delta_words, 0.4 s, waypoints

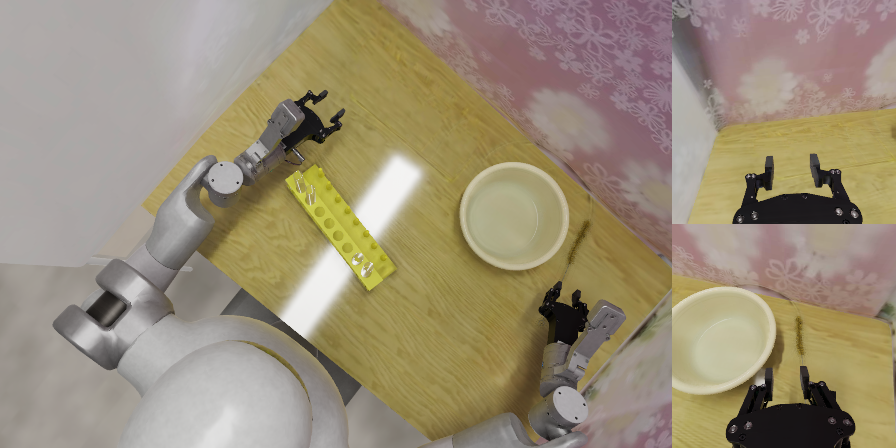R 437 1051 -24, 34 59 73, 91 -1 -42, 31. L -16 1011 332, 70 28 65, 68 2 -74, 42. Camera 1214, 0 99 11, 100 0 0

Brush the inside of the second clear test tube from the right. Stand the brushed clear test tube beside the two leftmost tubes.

R right 13 down 17 away 4 tipaway 1 cw 1 close 5 L right 3 up 38 near 24 tipaway 1 cw 6 tipright 1 close 2
